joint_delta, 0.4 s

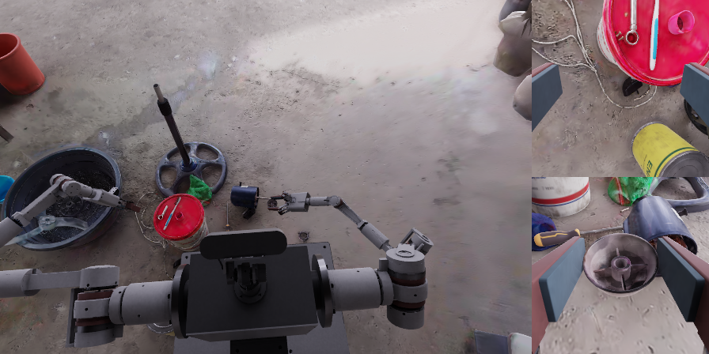R joints 129 -61 -146 -70 106 42 -73, 505 -80 192, 27 83 -50, 95 -31 0, 51. L joints -105 -7 119 -122 -90 67 -14, 421 498 396, 11 -32 -94, -31 -91 28, 77. Camera -132 -42 1502, 51 -1 -86, -6 -100 -2

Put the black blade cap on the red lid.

R584344457572406483641483 L500500500500500500500501
